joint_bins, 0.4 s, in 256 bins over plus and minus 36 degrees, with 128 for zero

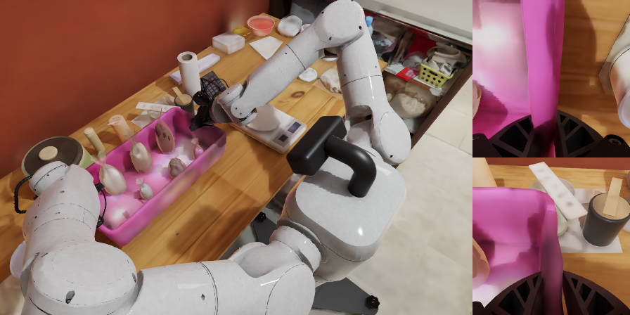R joints 38 -59 -50 -115 147 -6 -45, 524 -99 151, 74 7 -67, 9 -100 0, 12. L joints 123 48 -103 -97 27 -32 -22, 515 345 150, 42 4 -91, -9 100 0, 11. Camera -28 321 868, 39 -45 -81, -76 -65 0

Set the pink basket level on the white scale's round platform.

135 140 121 122 122 132 132 0 126 134 124 120 117 133 120 0
